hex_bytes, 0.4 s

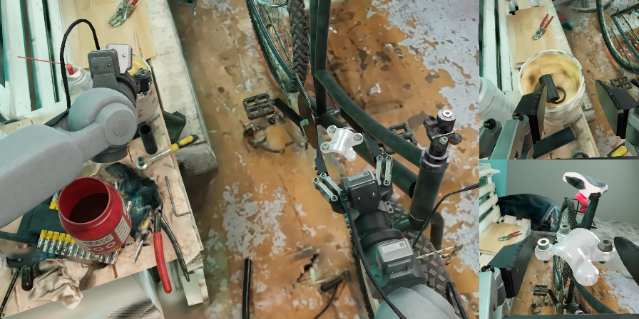R 160 709 399, -18 13 98, 94 -26 21, 74. L -218 833 625, -7 66 75, 100 2 7, 44. Camera 1063, 0 89 46, 100 0 0

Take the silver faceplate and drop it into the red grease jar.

7C26B580799B83171B80374793E57769D8119878F9
